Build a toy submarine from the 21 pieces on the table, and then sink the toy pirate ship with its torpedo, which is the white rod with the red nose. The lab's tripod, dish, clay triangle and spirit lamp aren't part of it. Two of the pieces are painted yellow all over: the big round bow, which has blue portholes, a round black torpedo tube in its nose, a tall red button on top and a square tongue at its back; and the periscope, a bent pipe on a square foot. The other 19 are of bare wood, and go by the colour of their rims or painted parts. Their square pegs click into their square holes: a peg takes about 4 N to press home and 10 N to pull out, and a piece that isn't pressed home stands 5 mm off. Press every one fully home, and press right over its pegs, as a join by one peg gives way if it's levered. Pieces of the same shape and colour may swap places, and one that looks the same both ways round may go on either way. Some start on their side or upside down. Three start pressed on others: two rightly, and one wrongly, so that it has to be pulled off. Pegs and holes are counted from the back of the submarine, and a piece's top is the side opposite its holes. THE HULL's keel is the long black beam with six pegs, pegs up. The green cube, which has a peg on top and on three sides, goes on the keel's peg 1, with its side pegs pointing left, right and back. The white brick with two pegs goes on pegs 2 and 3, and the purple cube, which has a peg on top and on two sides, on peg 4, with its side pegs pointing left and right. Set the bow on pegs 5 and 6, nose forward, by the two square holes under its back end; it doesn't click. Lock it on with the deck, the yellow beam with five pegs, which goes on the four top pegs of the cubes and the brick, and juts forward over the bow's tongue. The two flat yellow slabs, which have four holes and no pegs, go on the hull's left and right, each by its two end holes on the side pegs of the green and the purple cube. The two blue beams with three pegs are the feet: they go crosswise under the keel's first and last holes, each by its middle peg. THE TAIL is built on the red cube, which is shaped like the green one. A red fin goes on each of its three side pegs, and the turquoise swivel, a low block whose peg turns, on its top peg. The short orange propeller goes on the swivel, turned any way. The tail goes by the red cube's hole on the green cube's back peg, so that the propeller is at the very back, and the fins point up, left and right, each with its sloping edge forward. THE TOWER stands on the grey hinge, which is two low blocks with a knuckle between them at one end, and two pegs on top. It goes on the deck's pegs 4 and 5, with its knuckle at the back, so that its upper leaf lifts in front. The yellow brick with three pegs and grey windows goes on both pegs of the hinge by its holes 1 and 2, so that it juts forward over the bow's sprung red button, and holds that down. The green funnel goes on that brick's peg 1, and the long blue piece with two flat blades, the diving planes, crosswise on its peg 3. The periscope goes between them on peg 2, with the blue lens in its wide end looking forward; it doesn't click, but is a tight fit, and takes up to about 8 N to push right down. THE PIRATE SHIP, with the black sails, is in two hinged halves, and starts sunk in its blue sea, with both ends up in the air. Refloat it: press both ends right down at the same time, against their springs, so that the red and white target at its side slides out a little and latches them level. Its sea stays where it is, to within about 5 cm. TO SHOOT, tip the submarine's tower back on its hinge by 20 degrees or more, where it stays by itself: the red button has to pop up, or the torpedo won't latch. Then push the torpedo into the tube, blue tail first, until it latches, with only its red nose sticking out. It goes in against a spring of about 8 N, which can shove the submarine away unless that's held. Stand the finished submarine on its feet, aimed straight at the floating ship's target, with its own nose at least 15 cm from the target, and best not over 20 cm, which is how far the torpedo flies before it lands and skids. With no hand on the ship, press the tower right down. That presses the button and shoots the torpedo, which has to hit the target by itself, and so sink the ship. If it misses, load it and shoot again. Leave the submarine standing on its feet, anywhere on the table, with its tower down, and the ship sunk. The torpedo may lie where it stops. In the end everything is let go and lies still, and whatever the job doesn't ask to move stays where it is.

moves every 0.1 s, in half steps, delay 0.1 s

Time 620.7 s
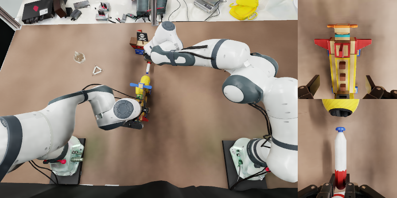C571 R490725395470595505406469517021e584622308 L474711306504597526401499517086e397571244

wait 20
L502512504
L502526508
L503536514
L502542523
L502542530507500500500
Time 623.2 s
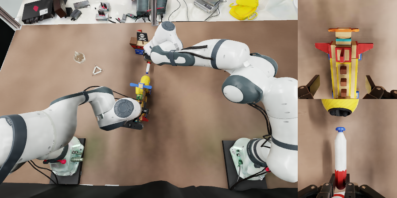C571 R490725395470595505406469517021e584622308 L474713305504597522402500517086e398571245

L503544533509500501500
L503546533511500502500
L504546531511500502500
L504544531511500502500
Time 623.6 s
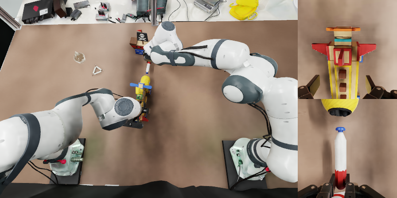C571 R490725395470595505406469517021e584622308 L474717306505598521401501517086e402573246

L504542531511500502500
L504540531511502502500
L503538528509502501500
L503532525509500501500
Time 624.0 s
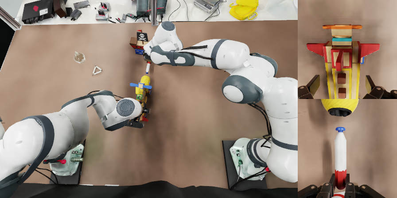C571 R490725395470595505406469517021e584622308 L475722307505597522402501518086e407576246

L503530525509500501500
L503528525507500500500
L504528524506500502500
L502528523506500502500
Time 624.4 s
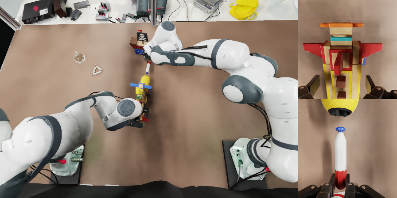C571 R490725395470595505406469517021e584622308 L475725308505597522402501518086e409577247

L502526523506500502500
L503524521507500500500
L501520520507500500500
L501518520509500501500
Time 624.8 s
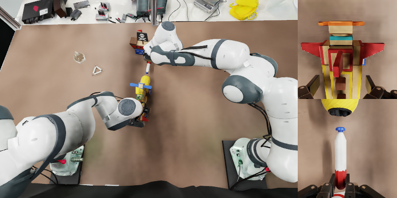C571 R490725395470595505406469517021e584622308 L475726309505597522402501517086e411578247

L500516519509500501500
L501516517507500500500
L500514514506500502460
L501512510504500500460
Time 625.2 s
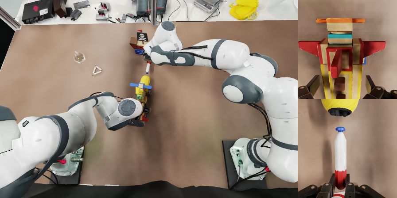C571 R490725395470595505406469517021e584622308 L475727310505597523402501518086e412579247

L503506507502500501460
L502502504500500500460
L501502503500500500460
L501502503500500500460
